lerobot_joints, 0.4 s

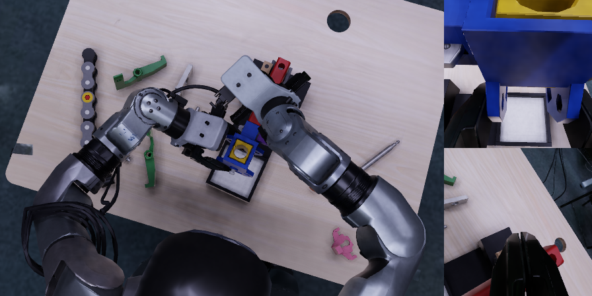R joints -87 -31 58 2 61 56 -10, 371 43 259, 60 45 -66, 78 -51 36, 0. L joints -39 42 -29 11 -17 5 -73, 253 37 178, -9 -86 -50, -99 11 0, 46. Camera 112 11 1082, 16 5 -99, 32 -95 0
{"right_j1.pos": -87.3, "right_j2.pos": -30.8, "right_j3.pos": 57.7, "right_j4.pos": 2.3, "right_j5.pos": 60.7, "right_j6.pos": 56.3, "right_j7.pos": -9.5, "right_grip.pos": 0, "left_j1.pos": -39.4, "left_j2.pos": 42.0, "left_j3.pos": -28.5, "left_j4.pos": 11.3, "left_j5.pos": -17.0, "left_j6.pos": 5.5, "left_j7.pos": -73.0, "left_grip.pos": 56}

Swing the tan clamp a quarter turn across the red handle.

{"right_j1.pos": -87.9, "right_j2.pos": -28.7, "right_j3.pos": 57.0, "right_j4.pos": 4.4, "right_j5.pos": 61.0, "right_j6.pos": 58.4, "right_j7.pos": -10.8, "right_grip.pos": 0, "left_j1.pos": -39.9, "left_j2.pos": 43.4, "left_j3.pos": -30.9, "left_j4.pos": 11.0, "left_j5.pos": -19.3, "left_j6.pos": 5.1, "left_j7.pos": -71.5, "left_grip.pos": 3}
